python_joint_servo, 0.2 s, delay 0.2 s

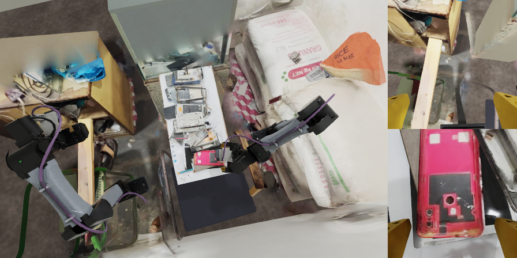R joints 105 81 30 -11 20 33, -21 -105 30, 22 53 -82, 92 -39 -1, 93. L joints 12 77 96 -83 6 11, 273 438 302, 45 -1 -89, -2 -100 0, 93. Camera -12 50 1029, 18 -7 -98, -36 -93 0
right.servo_j([1.837, 1.409, 0.530, -0.187, 0.354, 0.581])
right.gripper.move(0.093)
left.servo_j([0.206, 1.341, 1.684, -1.454, 0.102, 0.198])
left.gripper.move(0.093)

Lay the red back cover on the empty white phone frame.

right.servo_j([1.849, 1.473, 0.510, -0.116, 0.365, 0.568])
